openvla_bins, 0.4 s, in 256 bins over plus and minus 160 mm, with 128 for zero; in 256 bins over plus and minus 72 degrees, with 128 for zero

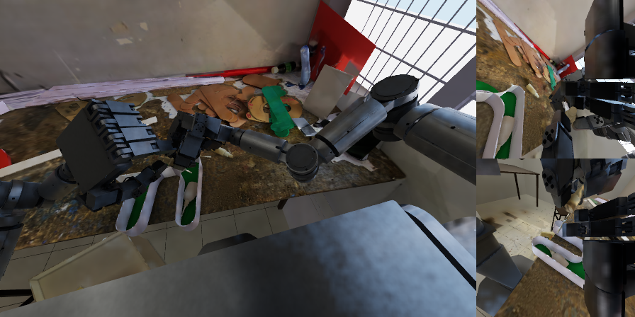R -151 15 421, -44 89 13, 23 25 -94, 17, tips -112 -54 140, -117 -85 138, -77 -85 132, -51 -80 42, -35 -101 41. L -188 -9 403, 44 -9 89, 32 -92 -25, 9, tips -110 61 138, -108 87 137, -70 85 125, -47 84 40, -29 104 41. Base. Head -14 52. Camera 568, 0 -61 -79

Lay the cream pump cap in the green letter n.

129 128 130 128 129 128 86 131 137 135 116 115 139 103 101 142 128 128 128 128 128 128 127 129 129 128 128 128 12 127 130 126 126 129 124 128 128 128 128 128 128 128 128 128 128 128 128 128 128
